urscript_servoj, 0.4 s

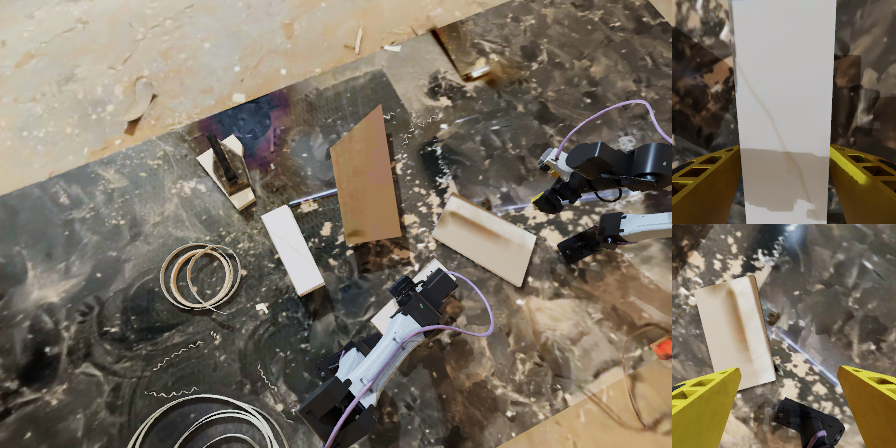R joints 44 67 63 -68 7 18, 186 -247 188, 31 13 -94, 42 -91 1, 94. L joints -71 68 43 -51 1 2, 73 185 95, 7 -24 -97, -96 -30 1, 79. Camera 114 395 1023, 25 -11 -96, -42 -91 0
servoj([0.7658, 1.1672, 1.1056, -1.1849, 0.1152, 0.3089]) # right
rq_move(0) # right
servoj([-1.2311, 1.1794, 0.7572, -0.8954, 0.0161, 0.0378]) # left
rq_move(42) # left

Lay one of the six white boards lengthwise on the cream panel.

servoj([1.1053, 1.4083, 1.0440, -0.9175, 0.1721, 0.5269]) # right
servoj([-1.5888, 1.3793, 0.6819, -0.5496, 0.0159, 0.0368]) # left
rq_move(154) # left
